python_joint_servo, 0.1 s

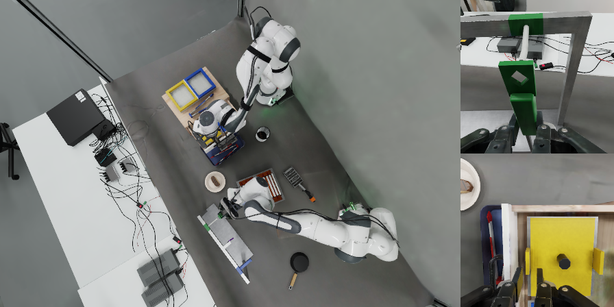R joints 9 -2 5 -129 -1 127 10, 495 -387 219, 0 -3 -100, 14 -99 3, 18. L joints -30 40 -19 -82 76 128 -98, 678 37 227, 77 14 -62, 17 -99 -2, 20. Camera 563 -58 1479, -8 -15 -99, -86 50 0
right.servo_j([0.156, -0.030, 0.095, -2.248, -0.015, 2.218, 0.168])
right.gripper.move(0.018)
left.servo_j([-0.529, 0.697, -0.333, -1.424, 1.334, 2.233, -1.707])
left.gripper.move(0.020)

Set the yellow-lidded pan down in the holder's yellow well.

right.servo_j([0.157, -0.029, 0.096, -2.248, -0.017, 2.221, 0.172])
left.servo_j([-0.525, 0.711, -0.331, -1.402, 1.335, 2.237, -1.695])
left.gripper.move(0.000)
